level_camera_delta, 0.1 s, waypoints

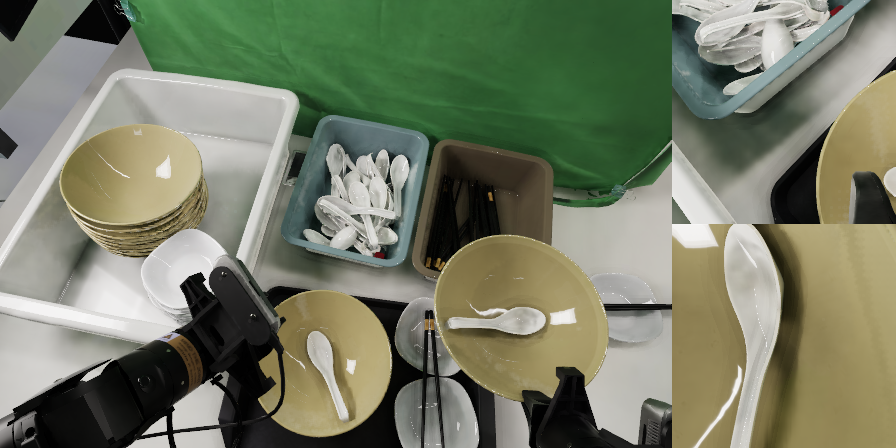R 235 557 60, 1 81 58, -2 58 -81, 4. L -87 502 153, 43 71 55, 58 25 -77, 31. Camera 774, -1 88 48, 100 1 0

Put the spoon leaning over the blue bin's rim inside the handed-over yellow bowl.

R588520445496536500496 L495498499501500501501
